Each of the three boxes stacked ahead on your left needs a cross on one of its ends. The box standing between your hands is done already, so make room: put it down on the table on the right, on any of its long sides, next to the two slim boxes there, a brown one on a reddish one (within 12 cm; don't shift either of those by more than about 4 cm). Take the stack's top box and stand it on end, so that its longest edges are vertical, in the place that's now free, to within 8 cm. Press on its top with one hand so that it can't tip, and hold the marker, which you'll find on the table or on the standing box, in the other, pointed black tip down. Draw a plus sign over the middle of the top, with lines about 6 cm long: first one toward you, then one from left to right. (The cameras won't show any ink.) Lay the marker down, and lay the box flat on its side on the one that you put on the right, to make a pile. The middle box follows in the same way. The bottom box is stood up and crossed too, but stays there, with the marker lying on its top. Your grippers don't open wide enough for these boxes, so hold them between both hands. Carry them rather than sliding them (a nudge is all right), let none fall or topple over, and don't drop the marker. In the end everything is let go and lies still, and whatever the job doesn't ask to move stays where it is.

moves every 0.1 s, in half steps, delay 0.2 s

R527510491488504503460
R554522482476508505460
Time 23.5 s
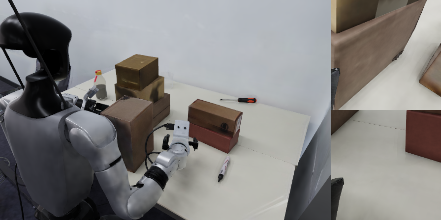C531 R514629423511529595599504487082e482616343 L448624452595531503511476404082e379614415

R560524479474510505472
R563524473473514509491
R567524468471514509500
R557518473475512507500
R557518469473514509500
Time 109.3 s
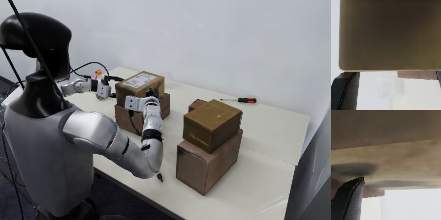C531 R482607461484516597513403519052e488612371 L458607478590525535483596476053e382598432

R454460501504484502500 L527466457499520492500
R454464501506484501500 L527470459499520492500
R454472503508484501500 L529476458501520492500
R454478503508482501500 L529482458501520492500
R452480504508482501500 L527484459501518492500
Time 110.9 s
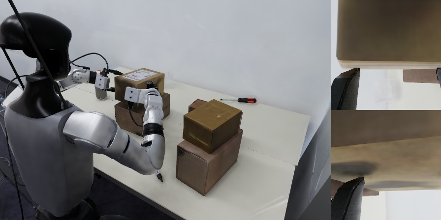C531 R482597457477525594520407530052e490609373 L458597473590534527476591466053e381592433

R455438429473472529500 L496440398461524511500
R455444427473472529500 L492446398461522509500
R453454427471476530500 L488456399459520509500
R455464427471478530500 L486462401457520509500
R455474429469482530500e529464489 L485472405457520509500
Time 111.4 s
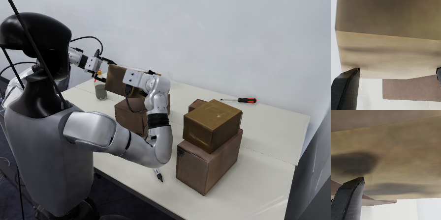C531 R478585441458539582534423554052e496602372 L453585457586550508463573443053e377583433

R456482431469484530500e532462482 L483480409455520509500
R454494435465486530500 L482492415455518509500
R455502441465490530500 L481500422455516509500
R461512444465492526500 L484510429455516507500
R466518450465496524500e514480484 L486516433455516507500
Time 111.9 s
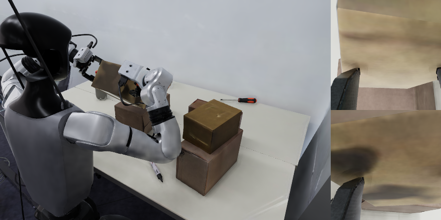C531 R472583428447547571544444570053e501596369 L448583444581558488454550427053e375579432

R469528455465498524500e514484480 L489524441455516507500
R471536461463498524500 L492530445457514507500
R474546469461500525500 L494540452457514509500
R479548472462502521500 L499544458457514509500
R483558478460502519500 L506552463455514509500
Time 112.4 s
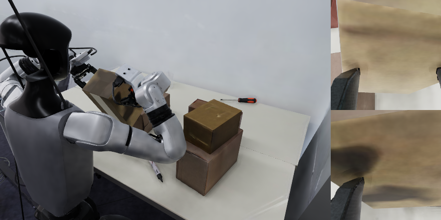C531 R468589418440555558552472581053e503594366 L444590435574559467447520418053e374580431

R486564484460500519500e502504482 L508558467453514510500
R489570491460500519500e502504482 L513564474455512509500
R488566497464498518500 L516566480459512509500
R486542504478496515500 L512548484470510505500
R489534505484494514500 L515538486474508501500
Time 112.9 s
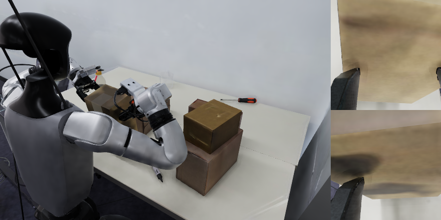C531 R468605414436565542558505581053e503595362 L444604431565554446443488419053e376586432

R489530507485494514500 L516534486476508499500
R489530507486494516500 L518534486474508499500
R489524509489494513500 L516528486477508497500
R487512508497494510500 L514514484485508496500e513508505
R485508508503494508500 L514510482491508493500e506502503
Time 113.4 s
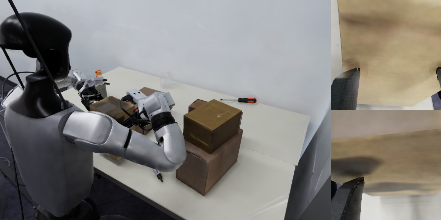C531 R468613414432566532558521578053e503596361 L445613432562548438444472422053e380591433

R485506508507494507500e500502498 L514508480493508493500
R487508508507494505500e500502496 L514510482493506491500
R483506508507494507500 L514508480495506491500
R483506508507494507500 L514508482495506491500
R485504508507494507500 L514508482495506491500
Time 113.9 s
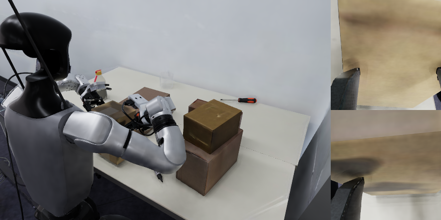C531 R468617414432566531558523578053e503597360 L445617432562547437444470423053e381592433

R485500508507494505500 L516504482495506491500
R485500508505496505500 L516502482495506493500
R485498508505496505500 L514500482495506493500
R485496508505496505500 L514500482495506495500
R485496508505494505500 L514498480497506494500
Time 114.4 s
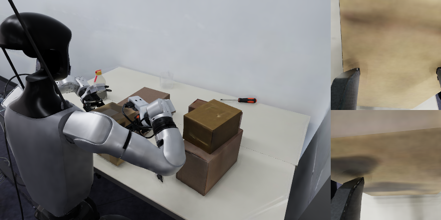C531 R468618414432566531558522579053e502597360 L445618432562546436443471423053e381593433

R485496508505494505500 L514500480495506495500
R485496508505496505500 L514498480495506495500
R485494508507496507500 L514498480495506493500
R485492506507496507500 L514498480495506493500
R495494505502500504500 L505500491498500498500
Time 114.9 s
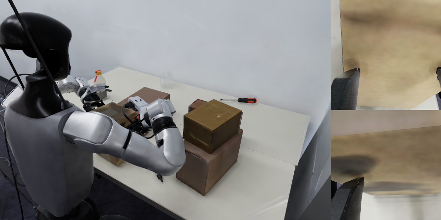C531 R468619414432566531558523578053e502597360 L445618432562546436443471423053e381593433

R504496502500504500500 L496502500498496502500
R510496497 L492502503
R513496492 L487502506
R523496487 L481500512
R526496485 L476498515
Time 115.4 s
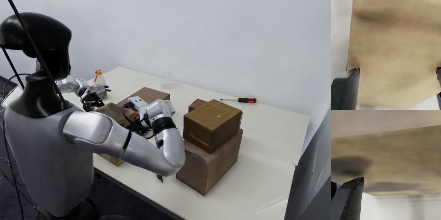C531 R469619414432566532558522578053e503597358 L444618433562547437444471422053e379592432

R523500487498506498487 L477488513502500496460
R517504490496512496487 L479478508505498495460
R520516486493520489492 L482454500509498491461e471460491
R528526481490528481500 L481434494513500486481e464448486
R542538477489532475500 L488426483514502482500
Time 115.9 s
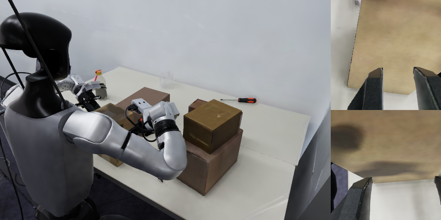C531 R472620411435569533562522575040e503597354 L439615435564548440445474421004e377589431

R550546476489534473500 L497426476514506480500
R558550477491534471500 L506432469514506480500
R558546479493530473500 L512444468512506484500
R545532487494522481500 L511464475509506489500
R541526489494520481500 L513476476507506491500
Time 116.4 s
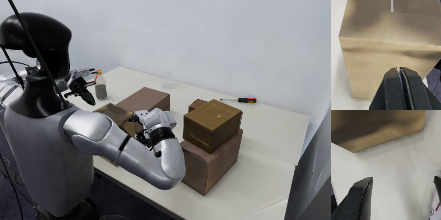C531 R480630405457582539580515558040e502597349 L438601431568548444441491420000e371580429

R537524490492520481500e503492492 L514484478505504491500
R534526484490518483500e503492492 L513488476505504491500
R520520486491514491500 L508492483503502494500
R517516490493512491500 L508496485
R517514490493512491500 L509500487502502496500
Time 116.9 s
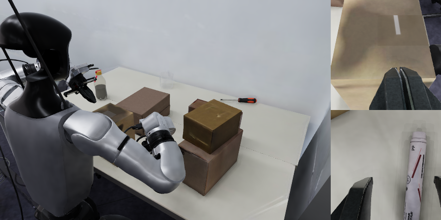C531 R487634403474588539588505547040e501597347 L441597426569547444437499422000e370578428

R515514490491512491500 L510502485
R517512492493512491500 L510502485502502496500
R517512492493512491500e502494502 L511502487
R519512492493510491500e504494500 L511502487502502496500
R509510491494506499500 L507502491
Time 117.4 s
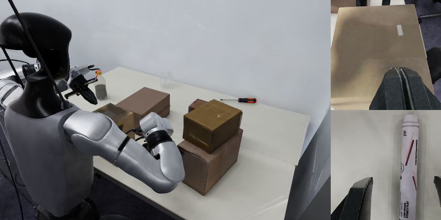C531 R490637402483591537591500541040e501598348 L443597423569546444436503423000e370579428

R509508493496506498500 L502502496
R505504495
R505502495
R504502498
R504502500
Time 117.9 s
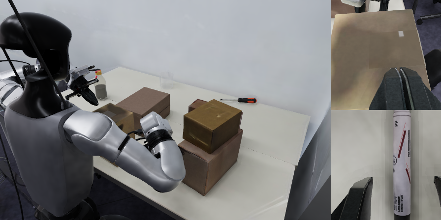C531 R491637401484592536592500540040e502597348 L444597422569546444435504424000e370579428

R504502498
hold
hold
hold
hold
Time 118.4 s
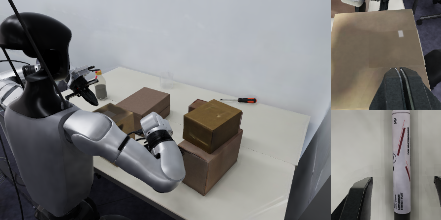C531 R491638401485592536592500539040e501597347 L444597422569546444435503424000e370579428

R502506500
R502512500
R502516502500498500500
R504518502
R504512502
R504512500
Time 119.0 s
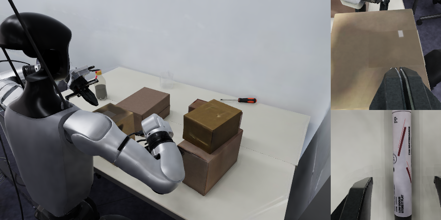C531 R491640401483592536592502539040e501597347 L444597422569546444435503424000e370579428

R504514500e504490496
R502516500e504490496
R496518496
R496516500
R500512500
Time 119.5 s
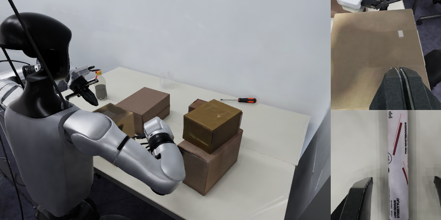C531 R491643401484592536592500539040e501597346 L444597422569546444435503424000e370579428

R500512498
R502512500
R502512500
R500510500
R500510500
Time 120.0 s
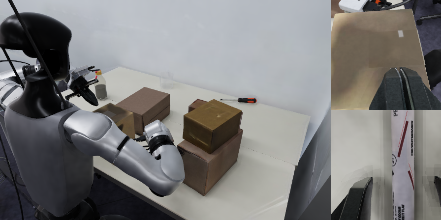C531 R491645401484592535592501539040e501597346 L444597422569546444435503424000e370579428

R500510500
R500510502
R498510500
R500510500
R500500500
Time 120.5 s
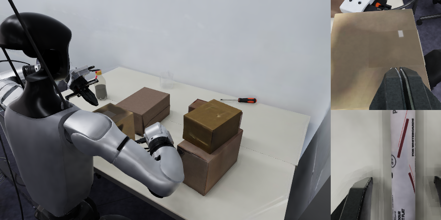C531 R491647401484592535592501539040e501598345 L444597422569546444435503424000e370579428

R500500500
hold
hold
hold
hold
